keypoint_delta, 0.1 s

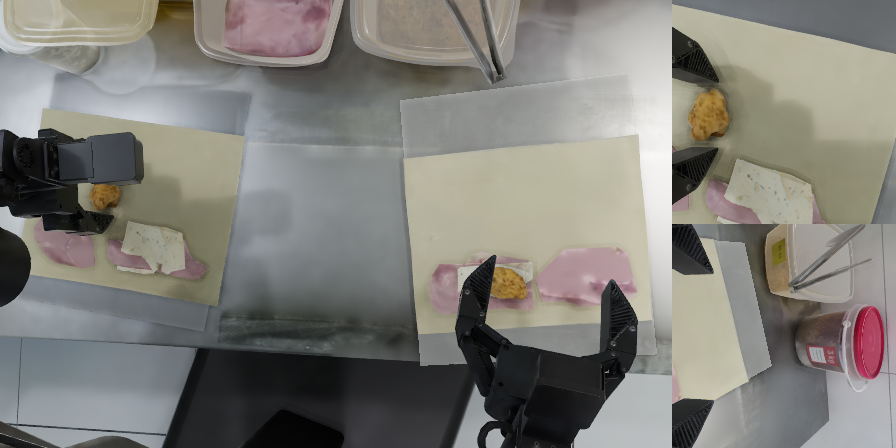R 111 729 6, 18 57 80, 98 0 -21, 103. L -407 866 94, 0 100 -1, 9 -1 -100, 60. Camera 878, -13 99 6, 99 13 0

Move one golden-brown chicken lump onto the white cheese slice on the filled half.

L502496500498500520502499483
